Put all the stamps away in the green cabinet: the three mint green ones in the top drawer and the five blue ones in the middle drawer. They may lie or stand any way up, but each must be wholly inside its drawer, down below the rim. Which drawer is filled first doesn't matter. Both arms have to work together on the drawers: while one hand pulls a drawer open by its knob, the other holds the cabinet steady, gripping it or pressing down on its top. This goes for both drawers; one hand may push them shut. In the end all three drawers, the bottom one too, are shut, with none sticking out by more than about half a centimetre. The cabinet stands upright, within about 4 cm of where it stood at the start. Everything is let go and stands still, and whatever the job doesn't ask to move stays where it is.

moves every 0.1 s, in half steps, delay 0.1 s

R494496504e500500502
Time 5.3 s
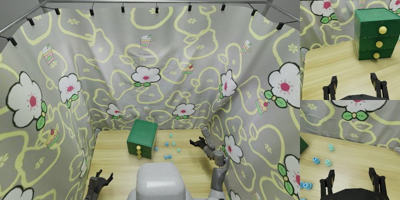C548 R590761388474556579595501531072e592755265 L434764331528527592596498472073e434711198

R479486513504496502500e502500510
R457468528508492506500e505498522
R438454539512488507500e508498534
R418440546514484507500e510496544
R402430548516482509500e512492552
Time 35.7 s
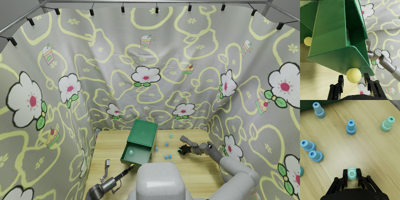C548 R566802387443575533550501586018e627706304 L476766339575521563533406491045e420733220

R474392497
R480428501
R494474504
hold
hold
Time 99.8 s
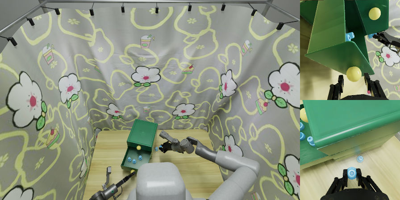C548 R523768373443575534551500586018e626695310 L476785335574521564533406492045e418734222

R462484450500490500490
R458492450500490500490
R452496450500488500490
R450500452500488500490
R444500458500488500490
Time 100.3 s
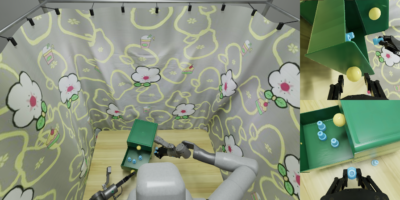C548 R511766360440575529543499590018e623696313 L476785335574521564533406492045e418734222

R440502463498488500490
R437502471500488502490
R435504477500488502490
R435512483500490500490
R437518485500490500490
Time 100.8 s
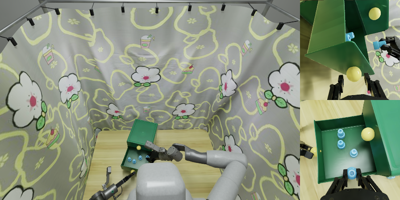C548 R496767354437574523534499594018e615699320 L476785335574521564533406492045e418734222

R441526485498490500490
R445534486498490500490
R466522492
R478526493e480524507
R478534495500496500490e478526505
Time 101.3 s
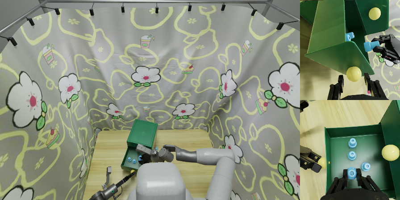C548 R485774351436575519528500596018e605704326 L476785335574521564533406492045e418734222

R476536491
R486520497
R494518498500498500490
R498520500
R498524496
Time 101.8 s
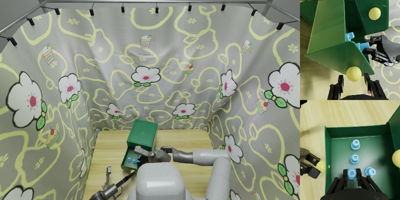C548 R483779351436575518526499597018e602707327 L476785335574521564533406492045e418734222

R498520496
R498516498500498502490
R498514500
R498516498
R498514498
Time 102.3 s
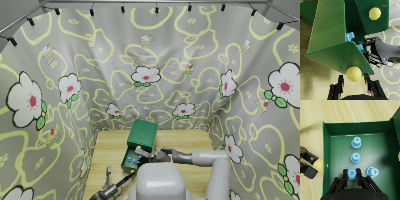C548 R483783351435574517525499597018e602709327 L476785335574521564533406492045e418734222

R498508498498498500514
R498504498498498500513
R498502500500500500510
hold
hold
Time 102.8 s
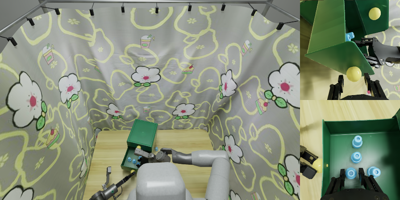C548 R483784351435574517525500597029e602709327 L476785335574521564533406492045e418734222

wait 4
R500476500
R500450500
R520440507504500506500
R542448508504500508500
R560466509502500506508
